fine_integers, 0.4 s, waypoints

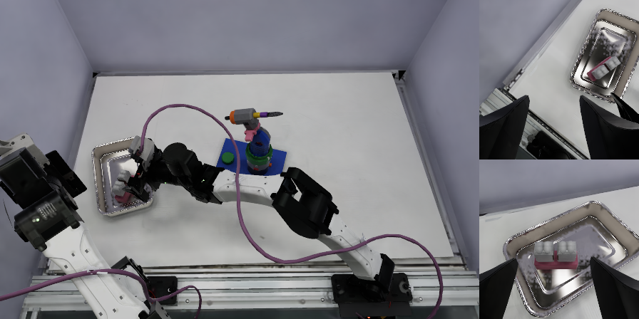R 280 328 134, 23 96 -17, 97 -24 -1, 86. L 166 444 274, 59 49 -64, 64 -77 0, 59. Camera -155 47 969, 50 -1 -87, -1 -100 1
27953,32784,13404,-15261,-11904,-12786,8552,16646,44395,27400,-24524,-8884,-11560,5931

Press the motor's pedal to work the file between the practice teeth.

27945,32708,15962,-14764,-11688,-13253,8614,16632,44381,27376,-24525,-8884,-11559,5979
